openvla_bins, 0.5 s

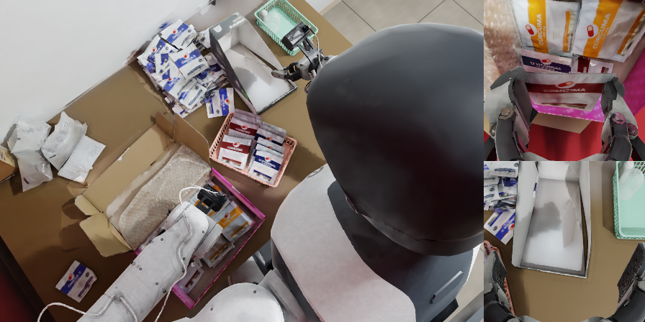R 127 -287 1043, -59 -39 71, 71 -67 22, 120. L -134 199 985, -14 24 96, 80 59 -3, 71. Camera 1125, 0 -26 -96

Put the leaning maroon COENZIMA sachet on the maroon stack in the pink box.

128 128 128 128 128 128 255 106 159 125 122 127 135 138
